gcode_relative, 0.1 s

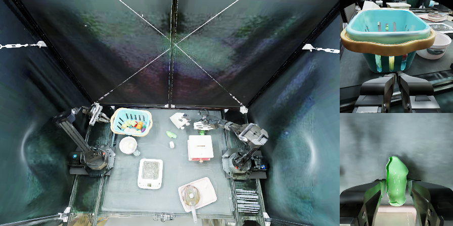R 231 -245 19, 1 1 -100, 4 -100 -1, 32. L 272 438 77, -24 -91 -33, -97 25 3, 0. Camera -208 12 1220, 44 -1 -90, 2 -100 2

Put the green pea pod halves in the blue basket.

T1 G91 G1 X-0.9 Y-0.8 Z9.3 A-0.1 B0.1 C0.2 S0.0
